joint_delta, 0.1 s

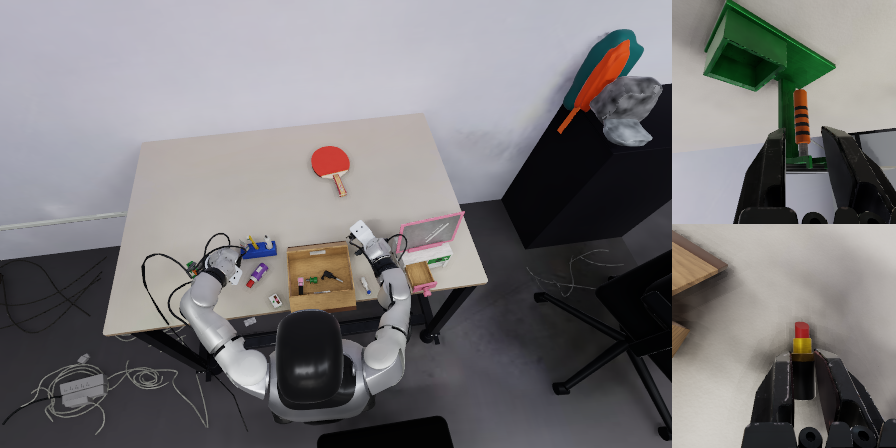R joints -65 -32 60 54 40 45 20, 434 -165 15, 55 9 -83, 53 -81 26, 15. L joints -91 57 -126 24 4 18 -59, 344 346 74, 20 62 -76, -95 31 1, 23. Camera -134 -40 1051, 54 -2 -84, -5 -100 -1

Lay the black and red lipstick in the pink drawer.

R498494499484502510500485 L500500500500500500500501
